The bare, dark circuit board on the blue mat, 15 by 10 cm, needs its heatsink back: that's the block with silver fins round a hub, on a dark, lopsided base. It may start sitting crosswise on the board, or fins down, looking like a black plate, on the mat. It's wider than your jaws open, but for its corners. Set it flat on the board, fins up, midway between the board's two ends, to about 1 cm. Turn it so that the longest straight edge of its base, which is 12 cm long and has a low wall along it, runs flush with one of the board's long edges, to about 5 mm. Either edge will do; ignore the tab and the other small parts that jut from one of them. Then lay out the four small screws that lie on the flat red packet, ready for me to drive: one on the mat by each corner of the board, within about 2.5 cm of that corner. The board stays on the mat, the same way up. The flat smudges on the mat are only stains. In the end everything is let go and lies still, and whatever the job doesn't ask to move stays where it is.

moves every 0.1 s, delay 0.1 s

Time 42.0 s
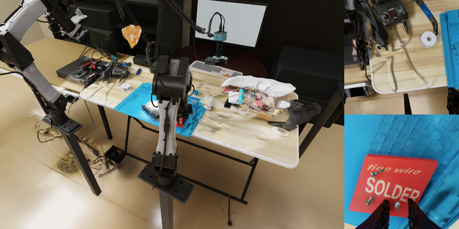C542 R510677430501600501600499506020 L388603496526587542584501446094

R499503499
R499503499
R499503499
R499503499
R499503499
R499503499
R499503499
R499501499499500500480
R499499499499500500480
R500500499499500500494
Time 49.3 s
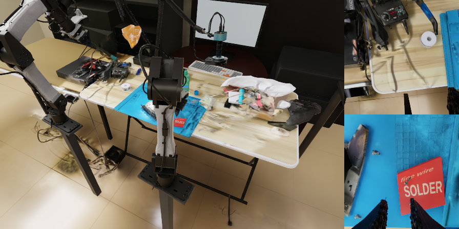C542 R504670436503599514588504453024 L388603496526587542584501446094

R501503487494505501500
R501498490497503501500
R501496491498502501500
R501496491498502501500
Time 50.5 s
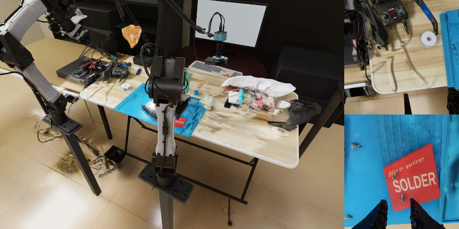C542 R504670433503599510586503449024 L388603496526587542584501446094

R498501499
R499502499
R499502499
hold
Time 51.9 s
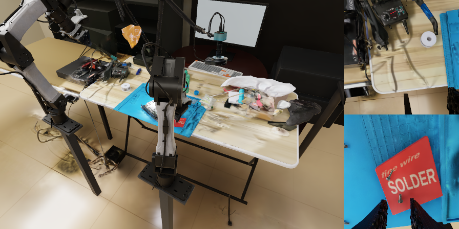C542 R504675431502600504581501442024 L388603496526587542584501446094

R499513497495501501500
R500509498497501501500
R500509498497500500500
R499509498497500500500
R499509498497500500500
R500508499
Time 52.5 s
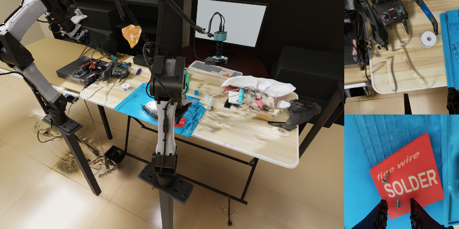C542 R504676431502600501581499441024 L388603496526587542584501446094

R500506499
R500504500
R500504500
R500503500
R500503500
R500503500
R500503500
R500503500
R500503500
R500503500
R500503500
R500501500499500500476
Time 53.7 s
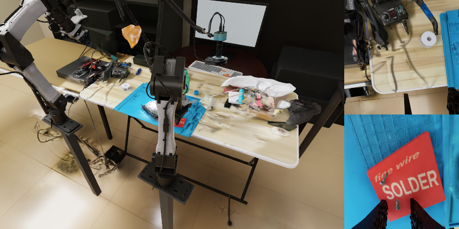C542 R504677430501600501581499441024 L388603496526587542584501446094

R500499500499500500476
R500499500499500500492
hold
hold
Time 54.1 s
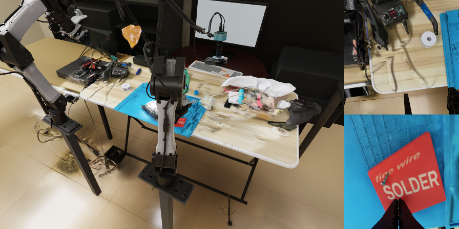C542 R503677431501600500581499441003 L388603496526587542584501446094

hold
R500484500504500499498
R500469500510500499498
R483456498510497499498
R466445496510494499498
R442457499508492499498
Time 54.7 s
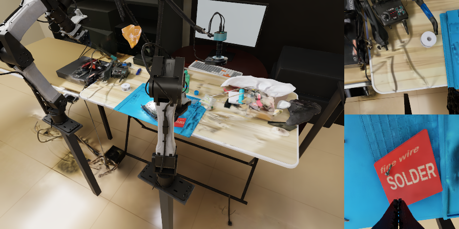C542 R500670430502600506582502443003 L388603496526587542584501446094

R429472503506493499498
R429482520507502499498
R436484537508510499498
R445488556509521500498
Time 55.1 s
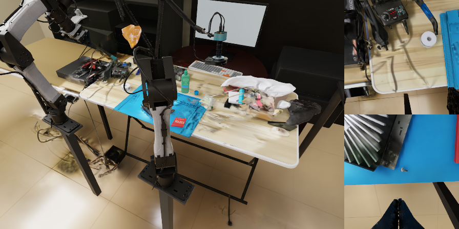C542 R474665434500600510587505451003 L388603496526587542584501446094

R451491562509527500498
R458491566509532501498
R462490568509534501498
R488489570509539501498
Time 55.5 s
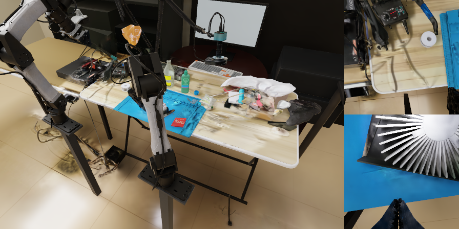C542 R456665455500599516572511431003 L388603496526587542584501446094

R512490567507542501498
R543490554505542500498
R568491546504542500498
R572497530501532498498
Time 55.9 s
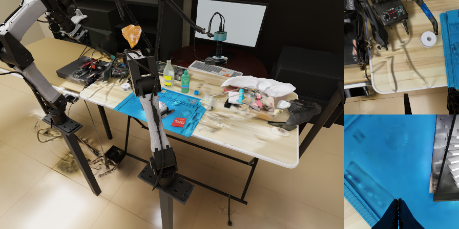C542 R461665476504598521539518410003 L388603496526587542584501446094

R563502522498522497498
R537509510496511496498
R517513501495504496498
R505508495496501496498
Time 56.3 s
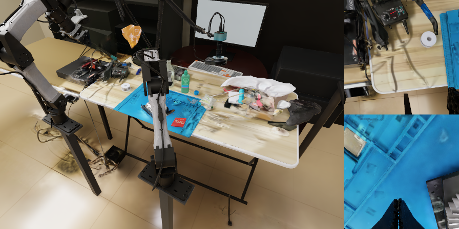C542 R477670482508598516521514403003 L388603496526587542584501446094

R503499498499500497498
R502493501501500497498
R502492502502500497498
R502491502502500497498
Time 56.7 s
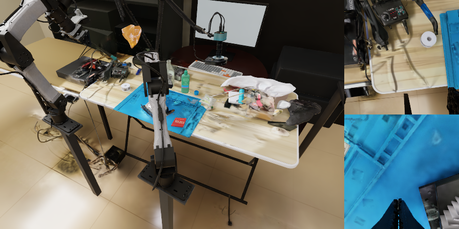C542 R477672481509599514521512403003 L388603496526587542584501446094

R502492502502499497498
R502492502502499497498
R501492502
R501493501
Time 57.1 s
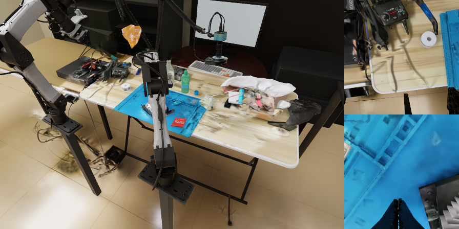C542 R477671481511598514521512403003 L388603496526587542584501446094

R501494501
R501496500
R501496500
R500496500
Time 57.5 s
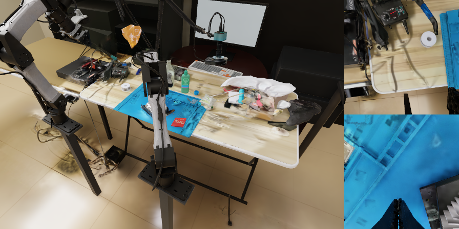C542 R477671481512598515521512403003 L388603496526587542584501446094

R500496500
R500496500
R500496500
R500496500
R500496500
R500496500
R500497500
R500497500
R500498500
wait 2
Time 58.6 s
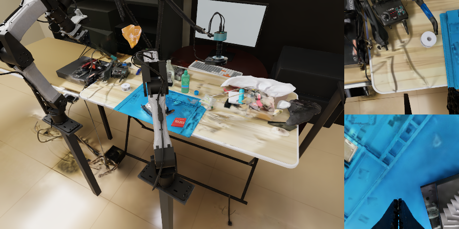C542 R477669481512598516522513403003 L388603496526587542584501446094

R500502499
hold
hold
hold
hold
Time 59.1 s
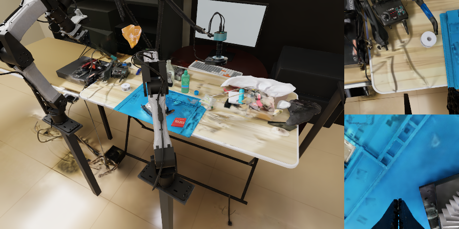C542 R477670481512598515522512403003 L388603496526587542584501446094

hold
R500509500498500500498
R500519499496500500498
R500525498495500500498
R501531497494500499498
R501534496493500499498
R501538495492500499498
R501537495492500499498
R501534496493500499498
R500529497494500500498
R500527497495500500498
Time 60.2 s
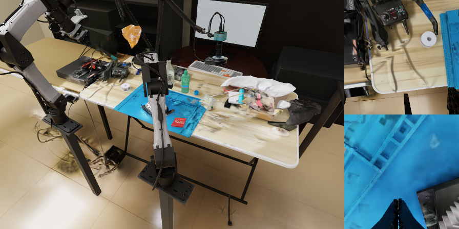C542 R477673480512598513522510403003 L388603496526587542584501446094

R500526497495500500514
R500527497495500500510
R500527497495500500507
R500526497495500500500
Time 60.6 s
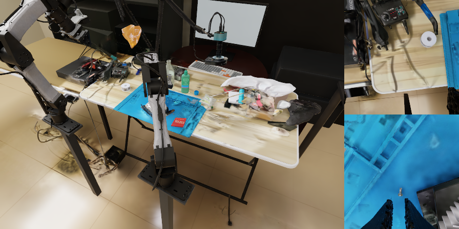C542 R477673480512598512522510403013 L388603496526587542584501446094

R500525497495500500500
R500518499497500500500
R499507501
R499496501502500501500
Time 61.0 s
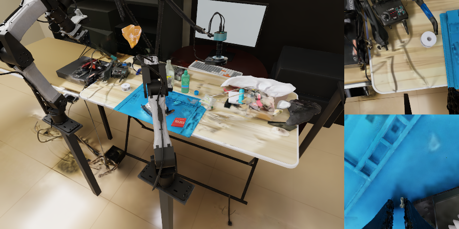C542 R477678479513599509522506403013 L388603496526587542584501446094

R499486502505500501500
R499467502507500501500
R499448502508500502500
R501424500509499502515
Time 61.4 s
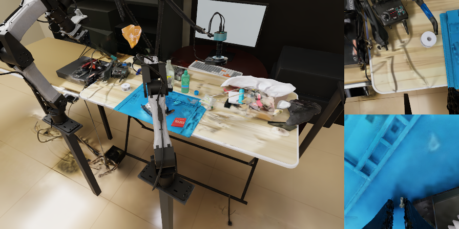C542 R478678479512599510522507403013 L388603496526587542584501446094

R502400499510499502515
R513396483511496502508
R526405462509494501500
R541432438504492500500
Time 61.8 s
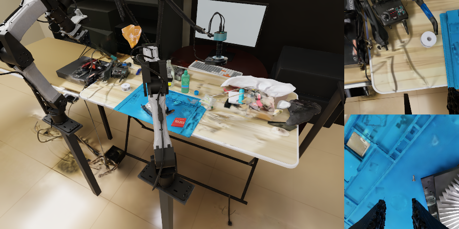C542 R480656476511598517525514404028 L388603496526587542584501446094

R546452439505490501500
R546467443506488501500
R542472448508486501500
R537485455509484502500
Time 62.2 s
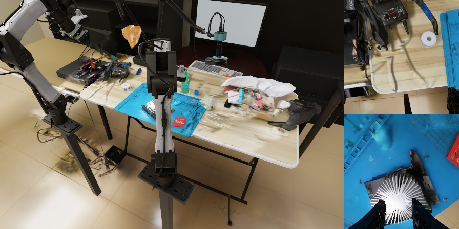C542 R497649452510599513532509406028 L388603496526587542584501446094

R533498458509484502500
R520522475508485502500
R508541491507486502500
R499543506504489502500
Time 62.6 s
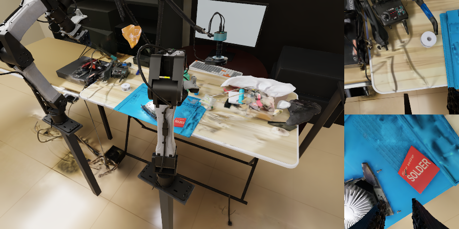C542 R507658436507599511542507409028 L388603496526587542584501446094

R497538513501492503500
R498526517499495502500
R498521512497498503500
R498507510
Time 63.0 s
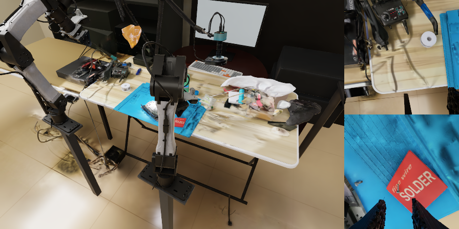C542 R506672437504600505547502412028 L388603496526587542584501446094

R499495511503500502500
R499488513505499501500
R499487513506499501500
R498488512505500501500
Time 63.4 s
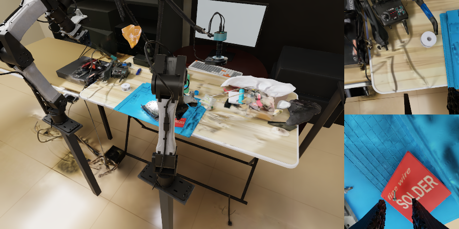C542 R506673437504600503548501412028 L388603496526587542584501446094

R498489511505500501500
R499489510504500501500
R499492506503500501500
R499494503
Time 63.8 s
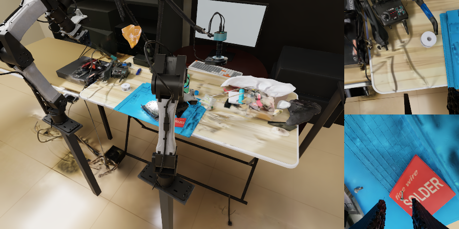C542 R506671439503600506548504412028 L388603496526587542584501446094

R499497500
R500497500
R500497500
R500497500
R500497500
R500497500
R500497500
R500498499
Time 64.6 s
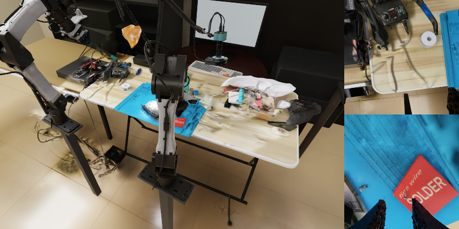C542 R506671440503600507548505412028 L388603496526587542584501446094

hold
hold
hold
hold
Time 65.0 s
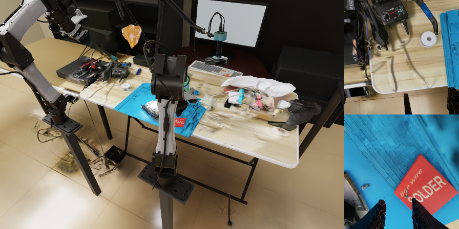C542 R506670440503600508548505412028 L388603496526587542584501446094

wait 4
R499508497497501500493
R499516495495501501493
R499520493493502501500
R499525492491502501500
R498527491491501501500
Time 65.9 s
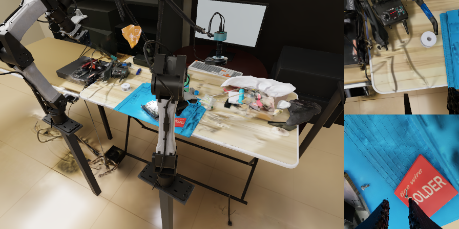C542 R506671440503600506548504412021 L388603496526587542584501446094

R498527491491501501500
R498521493493501501500
R499518494494501501500
R498516494494501501500
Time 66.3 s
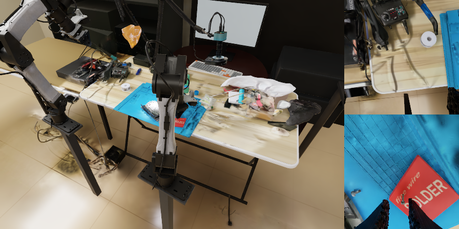C542 R506674439502600503548502412021 L388603496526587542584501446094

R498515494495501501500
R498515494495501501500
R499515494495501501500
R499513495495501501500
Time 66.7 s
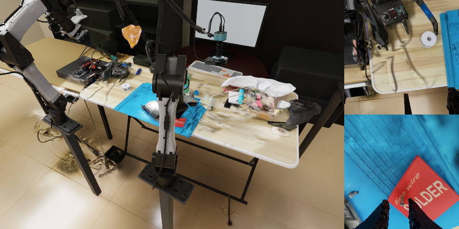C542 R506676438502600501548500412021 L388603496526587542584501446094

R499508497497501500500
R500504498
R499504498
R499504498
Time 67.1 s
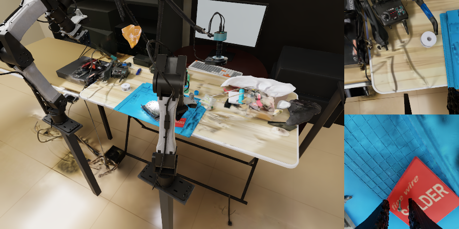C542 R505677438502600500547499412021 L388603496526587542584501446094

R499504498
R499504498
R499504498
R499503498
R499503498
R499503498
R499503498
R499501498499500500479
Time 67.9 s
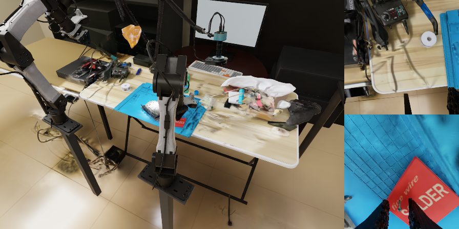C542 R505677438502600500547499412021 L388603496526587542584501446094

R499499498499500500479
R499500497498500500494
R500500496
R500499496
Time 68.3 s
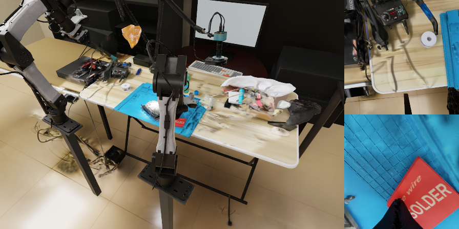C542 R505677438501600500546499411002 L388603496526587542584501446094

R500499496
R500486496502500499499
R500472497507500499499
R487458491508499498499
R473444487509498498499
R452449485509495497499
R440463482508494497499
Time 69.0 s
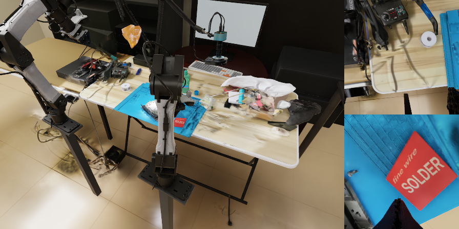C542 R497668436502600505550503413002 L388603496526587542584501446094

R435480491506494496499
R437487506506496495499
R445487532508496494499
R450486552509496494499
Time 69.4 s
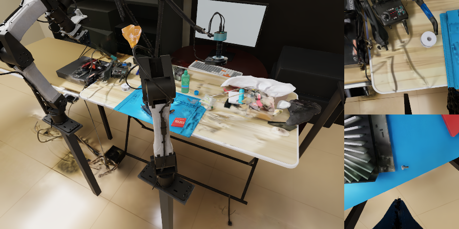C542 R473666433503600505560502420002 L388603496526587542584501446094

R456486565510496494499
R460485565509496495499
R464484563508496495499
R467484561506497495499
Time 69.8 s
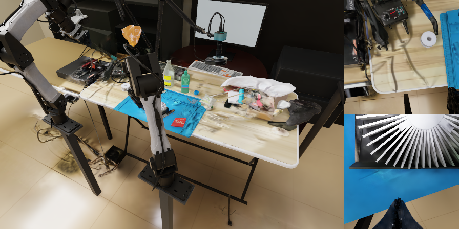C542 R455667454504599511565506424002 L388603496526587542584501446094

R485491548503498494499
R502498534499499494499
R515504513496500493499
R516505503496500494499
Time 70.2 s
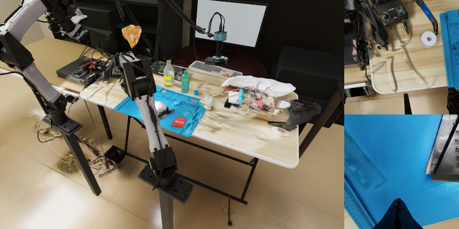C542 R448670467506599510566504425002 L388603496526587542584501446094

R516498501499499495499
R512491504502499496499
R510488506503498497499
R510488507504498497499
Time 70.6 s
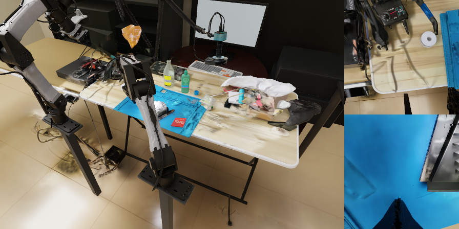C542 R449673466508599506566499425002 L388603496526587542584501446094

R510488507504498497499
R509488508504498497499
R508488507504499498499
R506488506503499499499
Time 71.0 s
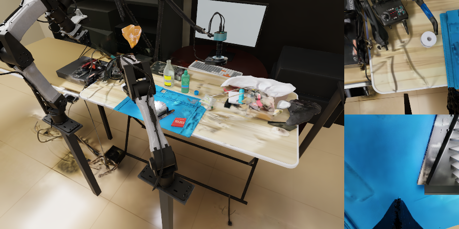C542 R451672466510599506567498425002 L388603496526587542584501446094

R503489505503500500499
R500490504
R498492502
R498493501
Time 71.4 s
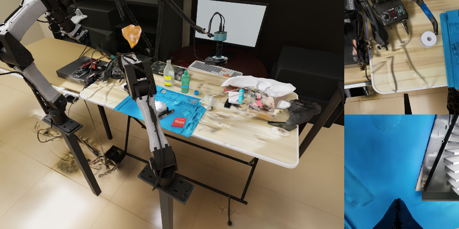C542 R452672467511599508567498426002 L388603496526587542584501446094

R498493501
R498493501
R498493501
R498494501
R498495500
R498496500
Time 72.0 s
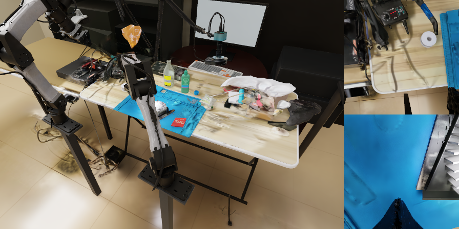C542 R452670468511599509567499426002 L388603496526587542584501446094

R499498500
hold
hold
hold
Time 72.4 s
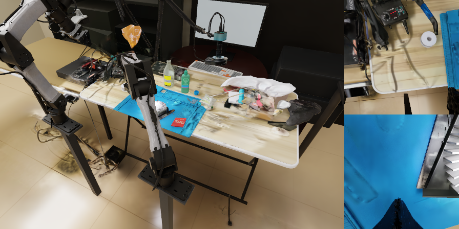C542 R452670468511599509567500426002 L388603496526587542584501446094

hold
R499509498498500499499
R499516496497500499499
R500522495495500498499
R500528494494500497499
R501532493493500497499
R501536493492500497499
R501538492492500497499
R501539492491500496499
R501536492492500497499
R501533493493500497499
